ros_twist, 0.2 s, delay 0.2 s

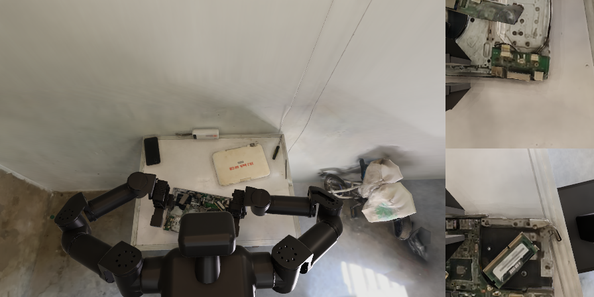R 241 -116 41, -6 1 -100, 22 98 0, 23. L 292 207 38, -5 1 -100, 15 99 0, 21. Camera -3 -30 1266, 44 -3 -90, -3 -100 2

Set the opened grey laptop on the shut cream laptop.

right_twist: {linear: {x: 0.003, y: 0.000, z: -0.016}, angular: {x: 0.00, y: 0.00, z: 0.00}}
right_gripper: {position: 0.022}
left_twist: {linear: {x: 0.000, y: -0.002, z: -0.022}, angular: {x: 0.00, y: 0.00, z: 0.00}}
left_gripper: {position: 0.019}
